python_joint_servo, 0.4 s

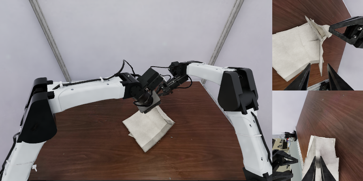R joints 19 136 121 -63 -53 -14, 424 -111 128, -16 78 -60, 55 -43 -71, 10. L joints -58 129 117 -44 -5 -78, 313 -80 150, 38 -44 -82, 25 -80 54, 43. Camera -79 6 575, 77 0 -63, 0 -100 0
right.servo_j([0.339, 2.382, 2.105, -1.108, -0.921, -0.244])
right.gripper.move(0.010)
left.servo_j([-1.021, 2.243, 2.044, -0.765, -0.086, -1.362])
left.gripper.move(0.043)

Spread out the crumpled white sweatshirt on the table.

right.gripper.move(0.000)
left.servo_j([-1.025, 2.252, 2.050, -0.770, -0.091, -1.365])
left.gripper.move(0.044)
